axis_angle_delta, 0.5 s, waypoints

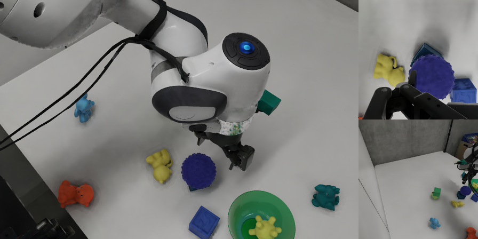R 579 -67 158, 0 4 -100, 7 -100 -4, 88. Camera 283 -246 831, 38 38 -84, 71 -70 0

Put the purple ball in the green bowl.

position: -2.8 1.4 1.0; rotation: -0.40 0.08 -0.91 4.3; gripper: 8.7
